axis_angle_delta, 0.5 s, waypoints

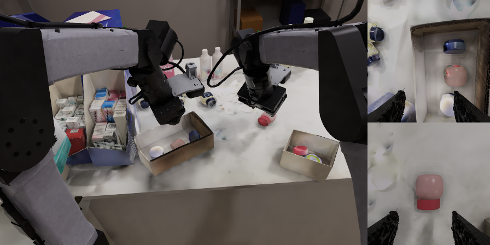R 467 -84 69, 35 -21 -91, -53 -85 -1, 58. L 371 153 121, 34 -9 -94, -80 -55 -24, 51. Camera -89 0 549, 70 19 -69, 17 -98 -9

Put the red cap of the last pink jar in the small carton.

right position: 0.0 -0.4 -0.3; rotation: -0.71 -0.25 -0.65 2.6; gripper: 5.8
left position: 0.0 -0.9 0.4; rotation: -0.85 -0.11 -0.51 2.3; gripper: 5.1
